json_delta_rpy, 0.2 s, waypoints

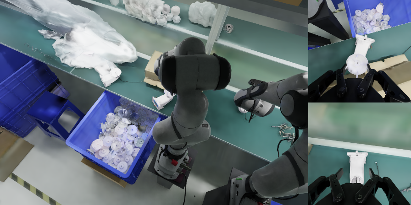R 522 -75 488, 39 6 -92, 14 -99 0, 88. L 350 405 516, -11 5 -99, 26 97 2, 72. Camera -329 188 1528, 46 23 -86, 45 -89 0

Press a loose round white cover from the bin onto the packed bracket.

{"right": {"position": {"x": 0.2, "y": 0.2, "z": 0.0}, "rotation": {"roll": 0.0, "pitch": -0.1, "yaw": 0.0}}, "left": {"position": {"x": 0.6, "y": -1.0, "z": -6.1}, "rotation": {"roll": 0.5, "pitch": -1.5, "yaw": 0.1}, "grip": 0.35}}
